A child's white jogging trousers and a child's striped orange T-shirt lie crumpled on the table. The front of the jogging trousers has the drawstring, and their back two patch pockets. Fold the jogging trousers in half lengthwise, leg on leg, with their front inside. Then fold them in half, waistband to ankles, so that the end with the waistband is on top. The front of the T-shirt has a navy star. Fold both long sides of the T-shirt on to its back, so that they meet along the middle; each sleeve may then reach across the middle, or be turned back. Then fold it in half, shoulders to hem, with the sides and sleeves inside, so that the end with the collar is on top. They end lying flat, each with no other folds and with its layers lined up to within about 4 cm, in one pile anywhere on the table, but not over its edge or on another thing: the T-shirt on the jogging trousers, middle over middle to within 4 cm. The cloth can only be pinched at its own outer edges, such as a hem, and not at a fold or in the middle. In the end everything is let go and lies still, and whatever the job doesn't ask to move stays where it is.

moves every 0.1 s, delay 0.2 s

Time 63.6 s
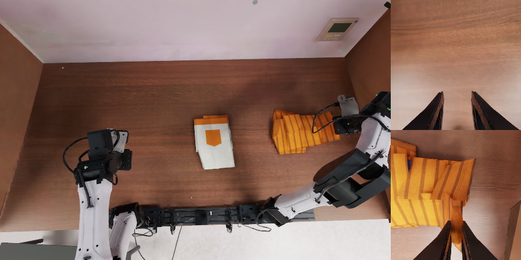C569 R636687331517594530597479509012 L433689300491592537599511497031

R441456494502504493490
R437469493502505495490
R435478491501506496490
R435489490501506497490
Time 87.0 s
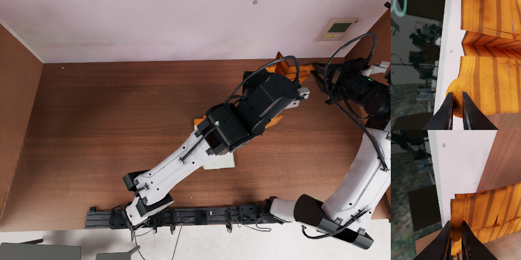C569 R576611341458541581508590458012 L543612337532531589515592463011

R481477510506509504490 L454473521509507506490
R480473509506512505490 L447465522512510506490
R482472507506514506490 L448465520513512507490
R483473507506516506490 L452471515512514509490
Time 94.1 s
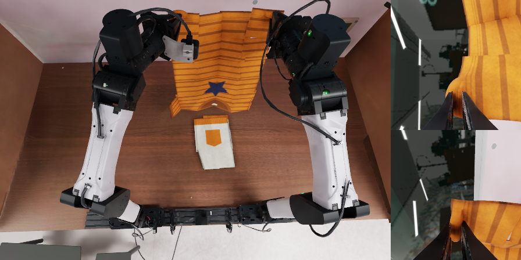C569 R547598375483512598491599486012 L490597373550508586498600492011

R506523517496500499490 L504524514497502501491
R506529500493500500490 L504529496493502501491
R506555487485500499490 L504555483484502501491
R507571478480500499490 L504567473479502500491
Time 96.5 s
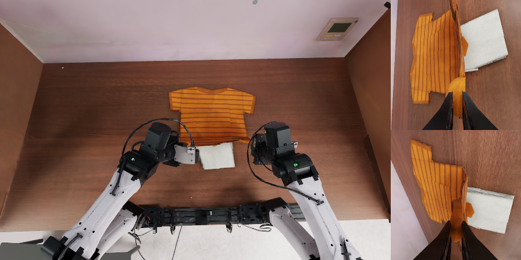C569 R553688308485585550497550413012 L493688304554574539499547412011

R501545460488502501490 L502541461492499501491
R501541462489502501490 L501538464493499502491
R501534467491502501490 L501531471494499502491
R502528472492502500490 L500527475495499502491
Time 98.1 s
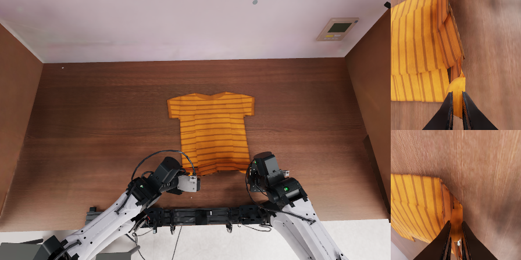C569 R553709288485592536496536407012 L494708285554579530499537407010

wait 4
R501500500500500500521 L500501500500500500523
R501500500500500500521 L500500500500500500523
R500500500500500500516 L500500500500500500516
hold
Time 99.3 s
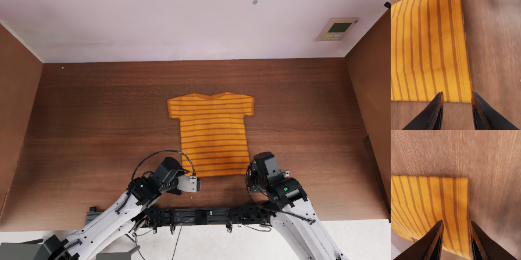C569 R553709288485592535496535406031 L493709285553579530499536407032

hold
hold
hold
hold
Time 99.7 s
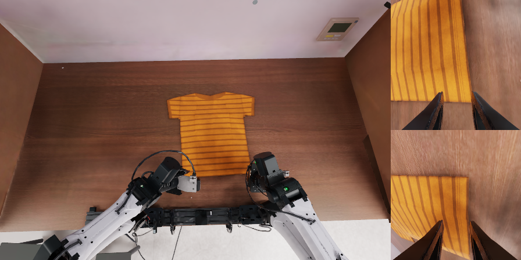C569 R553709288485592535496535406031 L493709285553579530499536407032

R501488497500498500500 L495490498498494500500
R503478494500495500500 L489481496496489500500
R508470509503492499500 L490476515495477498500
R510466526507489498500 L495474537496466496500
R512475533505486496500 L495485551493459496500
R513482536504484494500 L492496557491454496500
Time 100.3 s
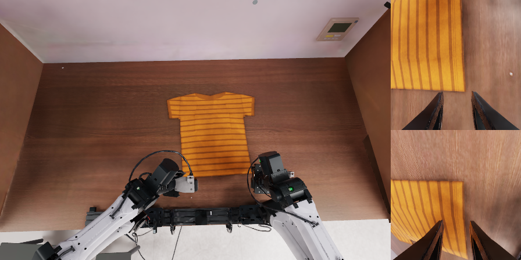C569 R558704288488593534497533406031 L490705285548582532512530405032

R515484542506484494500 L493497564491452495500
R517483546507485494500 L493495568492451494500
R519482548507485494500 L493493572495451491500
R520482550506486494500 L492493573497450490500
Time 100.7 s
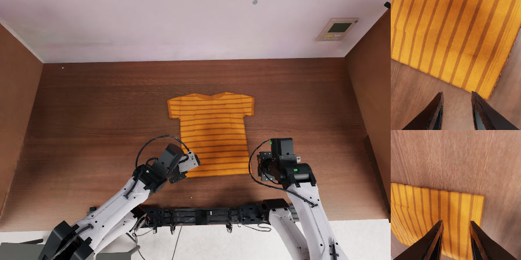C569 R565702299492594532508533406031 L488708301531587538552517416032

R520481550507486495500 L491493571498450490500
R519482549507487495500 L491494570499450489500
R519483548507487496500 L490501569501450489500
R519483548506488497500 L489509569503450489500
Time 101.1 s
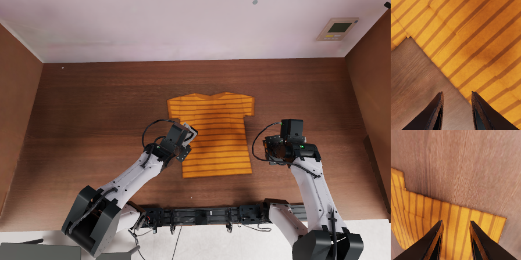C569 R572700313495594533518533407031 L487709322518588544585509448032

R515484541506489498500 L489512557503456491500
R511485534507490499500 L489511546504462493500
R505486523506492500500 L491502531505474495500
R501487516506495501500 L493495522505483496500
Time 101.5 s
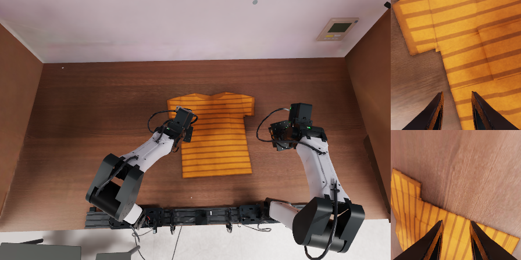C569 R578698325495594533527534410031 L486716338505588548599501487032

R499488512505496501500 L493492516504490498500
R499489511505497501500 L495491515504493499500
R499489511505498501500 L495493514504495499500
R499490510505498501500 L495494512503495500500
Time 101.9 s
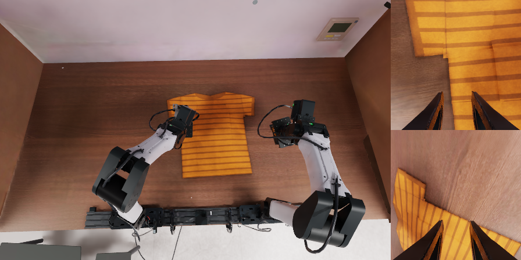C569 R579698326494594534530534411031 L486716340502587549600499498032

R500492508504499501500 L496495510503496500500
R500495505 L498497506
R500497503 L498499503
R500498502
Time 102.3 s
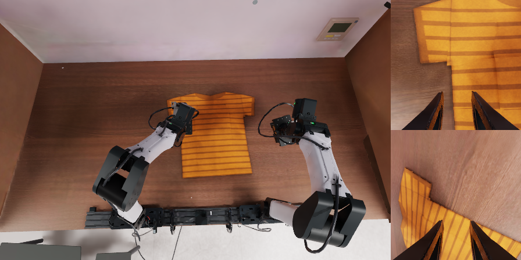C569 R579696328492593537530538412031 L485714343500586552600499502032

hold
hold
hold
hold
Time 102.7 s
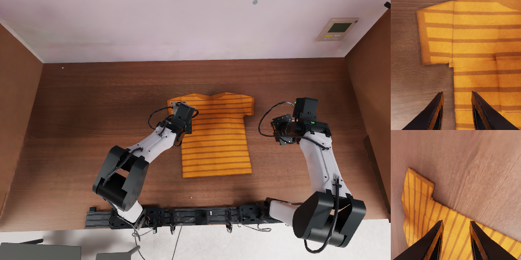C569 R579695329492592538530538413031 L484714343500585552600499503032

L501506501
L502513503
L501522500
L499527497
L497524493497500501500
L495522489496500502500
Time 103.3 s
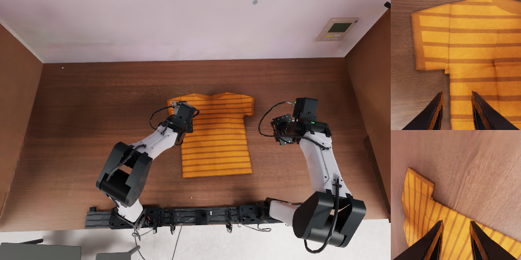C569 R579695329492592538530538413031 L486718347501583555600497503032

L495516489496500502500
L495512490497500502500
L495511490497500502488
L495511490497500502488
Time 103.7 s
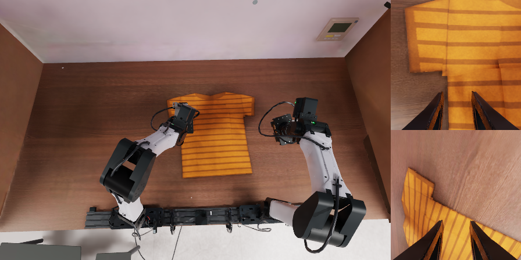C569 R579695329492592538530538413031 L486721347501584554600497503032

L495511489496500502494
L495510489496500502500
L496508491497500501500
L498506494
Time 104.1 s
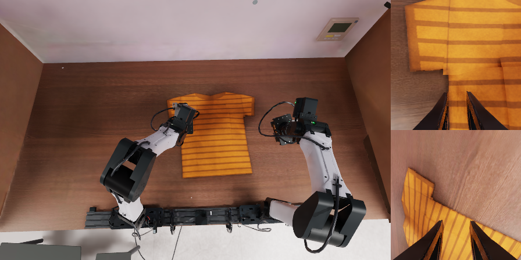C569 R579695329492592538530538413031 L485722346500584554600498503021

L499503496499500500492
L500501498499500500492
hold
hold
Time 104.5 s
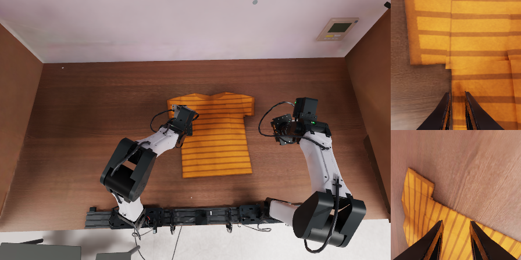C569 R579695329492592538530538413031 L484723344499585552600499503013

hold
hold
L501499500500501500487
L501499501500501500487
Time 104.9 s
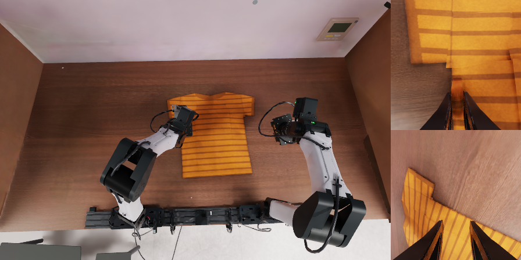C569 R579695329492592538530538413031 L484723344499586552600499503013

L501499501500501500490
L501499501501501500490
L501499501501501500490
L501499501
L501499501
L501499501
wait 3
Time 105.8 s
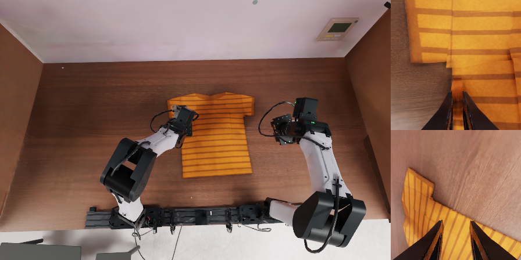C569 R579695329492592538530538413031 L484723344499585552600499503011

hold
hold
L502491499
L503483500499500502490
L506466501499500504490
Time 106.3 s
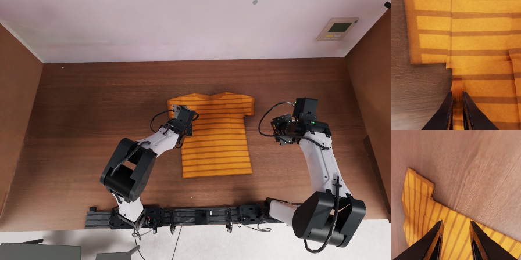C569 R579695329492592538530538413031 L484723344499585552600499503011

L510447507502500504490
L517433512506500504490
L520427514508499504490
L524431513508499504490
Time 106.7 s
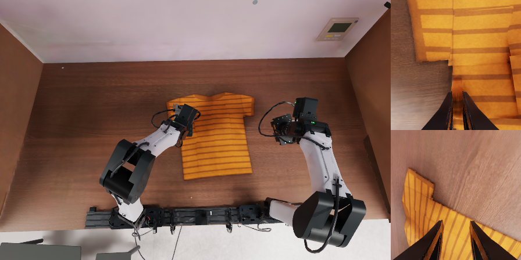C569 R579695329492592538530538413031 L484716342493589545600508501011

L528435512508498504490
L536445512508498506490
L542457512507498507490
L546480510505498511490
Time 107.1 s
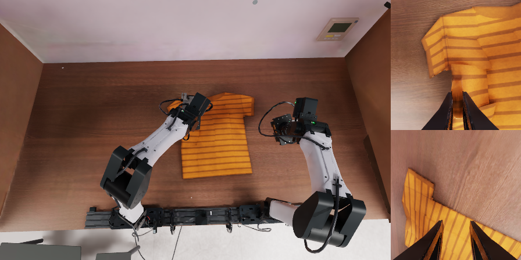C569 R579695329492592538530538413031 L493697344488587548599514499011

L546494509504497514490
L542509509505498518490
L537519509507499521490
L526528508509502527490
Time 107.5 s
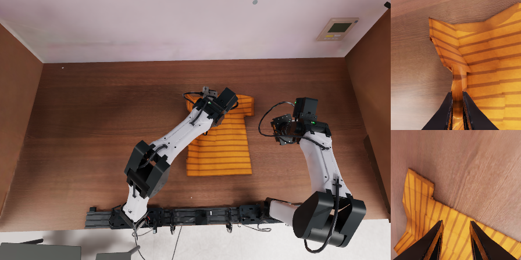C569 R579695329492592538530538413031 L509695345477585547596529495011

L519532508510505532490
L511525508510506531490
L507517509511507527490
L503502509510504516490
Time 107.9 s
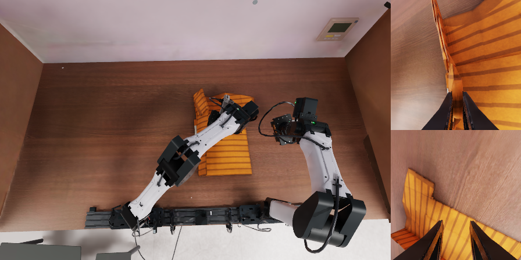C569 R579695329492592538530538413031 L517710345455573551581557490011

L502492508508502509490
L502487507506501504490
L502489505505501502490
L501494503504501502490
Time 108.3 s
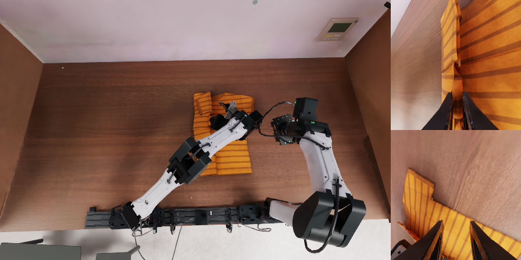C569 R579695329492592538530538413031 L518712347448565556573567490011

L501495502503501502490
L501496501502501502490
L502497500
L502498500
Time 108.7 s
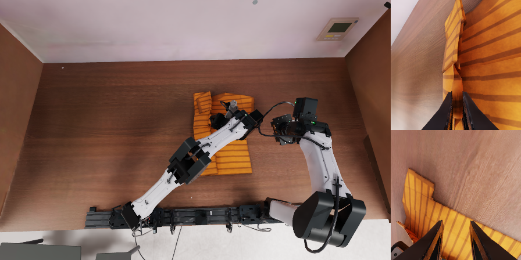C569 R579695329492592538530538413031 L517711347447563558572569491011

L502499500
hold
hold
hold
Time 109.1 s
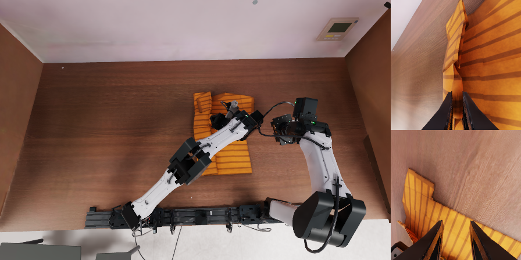C569 R579695329492592538530538413031 L518710347448562559572569492011

hold
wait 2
L500501500500500500522
L500501500500499500522
L500501500500499500516
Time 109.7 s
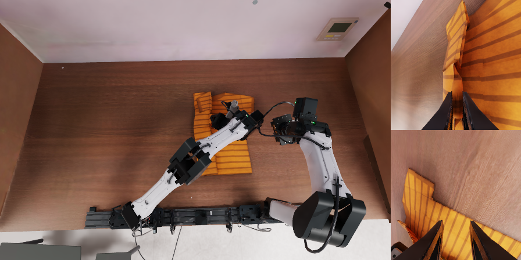C569 R579695329492592538530538413031 L518710347448562559572569492016

hold
hold
hold
hold
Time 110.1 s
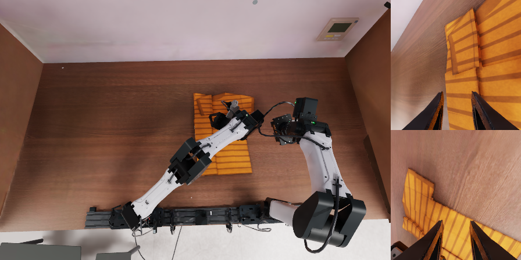C569 R579695329492592538530538413031 L518710348448562559572569492032

hold
hold
hold
hold
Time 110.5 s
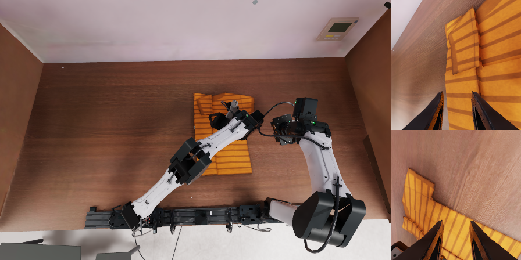C569 R579695329492592538530538413031 L518710347447562558572569492032

hold
R500500500500497500500 L504494496497503494500
R499500500500494500500 L509488491494505488500
R495504503500485496500 L498480486488507480500
R490508506499476493500 L489466486484507472500
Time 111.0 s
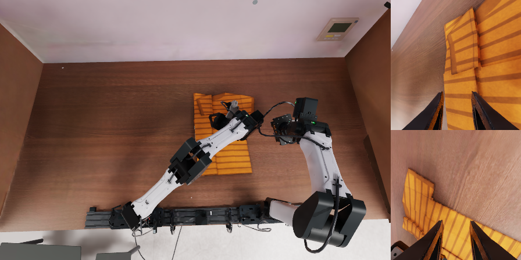C569 R579695329492592538531538413031 L518713347449564558573567491032

R483513510499469489500 L468462490483505470500
R477515515500464486500 L449469498483502473500
R475516517501461484500 L437482499482501477500
R477517517501461483500 L438489497483502478500
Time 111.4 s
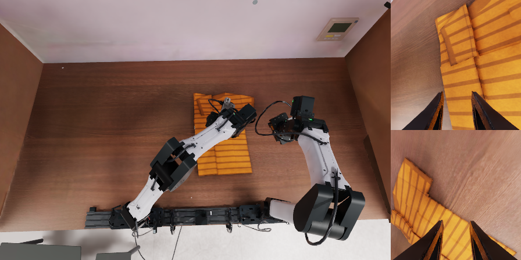C569 R575699331490593534554534423031 L511703345471581551589543483032

R478516517501462483500 L441488495487502478500
R478514518502462482500 L443483496491503478500
R478512518503462482500 L444480496494503478500
R479511517504462482500 L445480497495503479500
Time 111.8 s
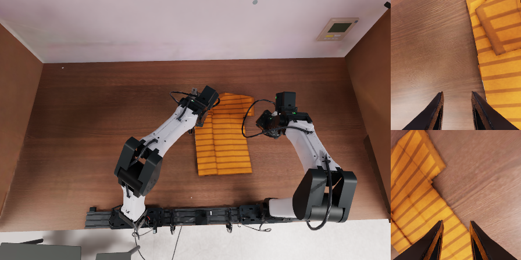C569 R567705337490594531582525449031 L487701346484592537596523484032

R479516517503463483500 L445481497497503479500
R478521517503463483500 L446482497499504480500
R481523514502468485500 L458484496500505482500
R485521510502473487500 L470484497502506484500
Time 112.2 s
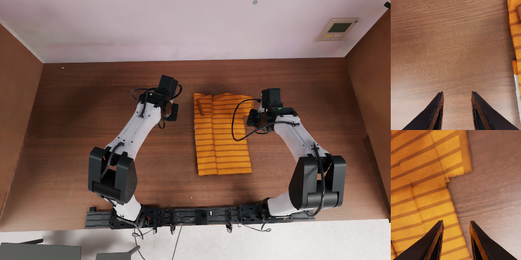C569 R560710343493594533598513483031 L464697347498595531599506490032

R492512506501482491500 L489488495502507488500
R495506502500489494500 L500490494502507492500
R496502500500494496500 L506490493502506494500
R496501500501496497500 L505490493502505495500
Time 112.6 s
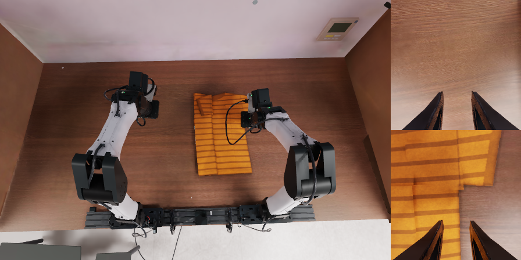C569 R557715346494594532600505503031 L455695347507595531599496490032

R496502500500497498500 L503490494503504496500
R496502500500497498500 L503490494503503496500
R497502500 L501491496503502497500
R498501500 L500496498
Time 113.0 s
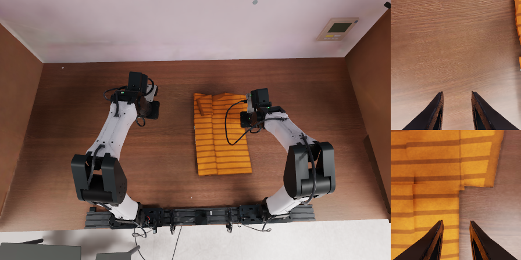C569 R557715346495594533600504506031 L456694346510594531599494486032

hold
hold
hold
hold
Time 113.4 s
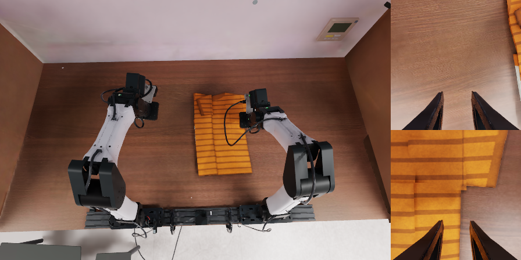C569 R556715346495595532600503507031 L457693345512594532599492485032

hold
hold
R501506502
R502512504
R502520502
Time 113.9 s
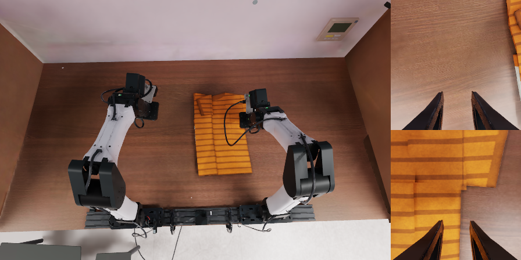C569 R556715346495594533600503507031 L457693346512594533599492485032

R502526498
R503524494
R504522488496500500500
R504515487496500500500
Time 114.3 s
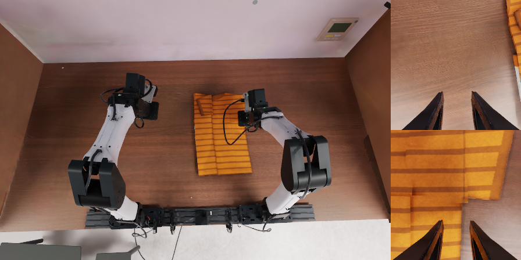C569 R556720350495593536600503507031 L457693346512594533599492485032

R504511489497500500500
R504509489497500500488
R504509489497500500488
R504509489496500500494
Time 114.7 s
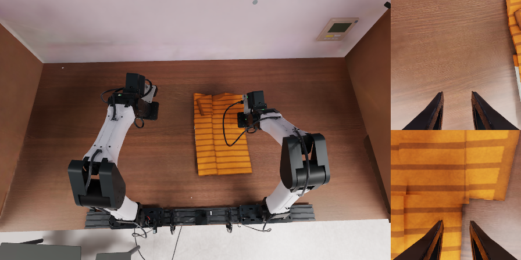C569 R556721350495593536600502508026 L457693346512594533599492485032

R504509489497501500500
R502507491
R501504494
R501500499499500500492
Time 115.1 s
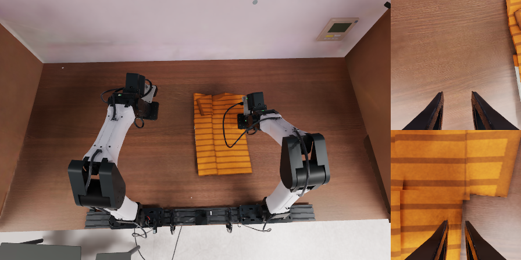C569 R556724347495594533600502508020 L457693346512594533599492485032

R501499500500500500492
hold
hold
hold
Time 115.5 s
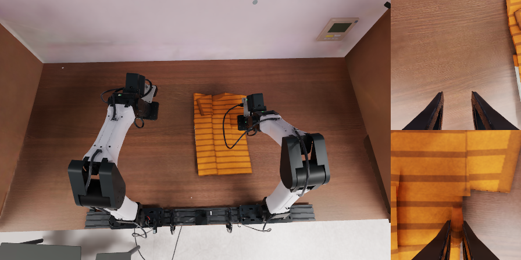C569 R556724347495594533600502508013 L457693346512594533599492485032

hold
R501499500500500500487
R501499500500500500487
R500499500500500500489
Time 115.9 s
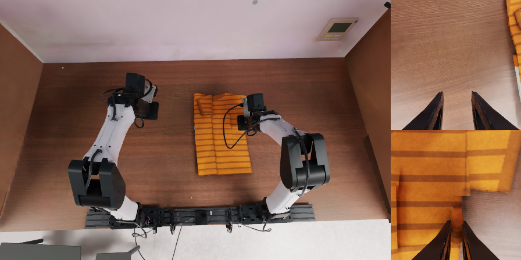C569 R556724347495594533600502508012 L457693346512594533599492485032

R500499500500500500489
R500499500500500500489
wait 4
R498491501500500499490
R497482500500500498490
R494465503502500495490
R492450508505501493490
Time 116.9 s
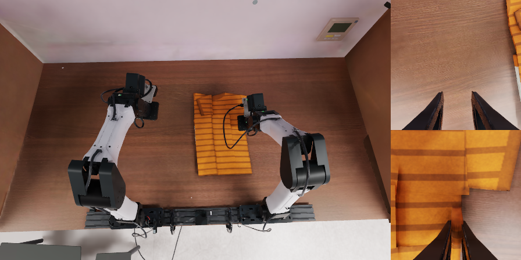C569 R557724345496595530600502508012 L457693346512594533599492485032

R487438514508500491490
R485435515509501491490
R480440512509501490490
R476444510509502490490
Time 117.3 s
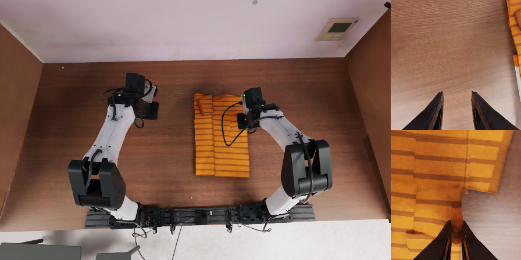C569 R554710344503596527599494510012 L457693346512594533599492485032

R467452509509502489490
R462458509509503488490
R457474508508503486490
R455491507507504484490
